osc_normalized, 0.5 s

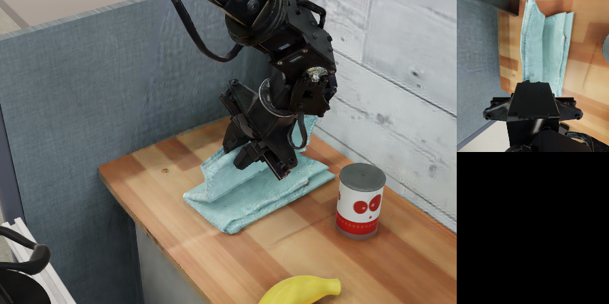R 282 106 73, -3 53 -85, 13 -84 -53, 9. Camera -28 -341 442, 45 69 -56, 84 -55 0

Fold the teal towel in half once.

[0.011, -0.153, -0.088, 0.101, 0.014, 0.008, 1.00]
